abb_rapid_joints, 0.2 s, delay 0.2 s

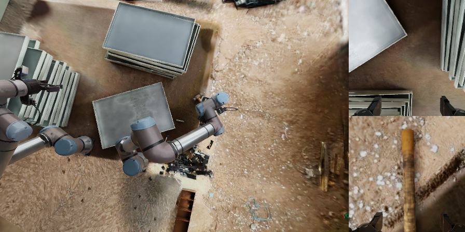R joints 42 -56 80 -114 -90 -97, 569 -664 93, 1 0 -100, -76 64 0, 88. L joints 71 -125 112 -102 -82 -15, 376 295 410, 45 -1 -89, 2 100 0, 88. Camera 283 -453 1211, 13 4 -99, 28 -96 0
T_ROB_R: MoveAbsJ [42.3,-55.9,80.3,-114.3,-90.3,-96.7], vmax, fine, tool0;
T_ROB_R: g_MoveTo 87.5;
T_ROB_L: MoveAbsJ [71.2,-125.3,111.7,-101.6,-82.0,-15.0], vmax, fine, tool0;
T_ROB_L: g_MoveTo 87.6;

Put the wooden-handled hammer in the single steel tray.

T_ROB_R: MoveAbsJ [42.2,-54.9,79.8,-114.5,-90.6,-97.3], vmax, fine, tool0;
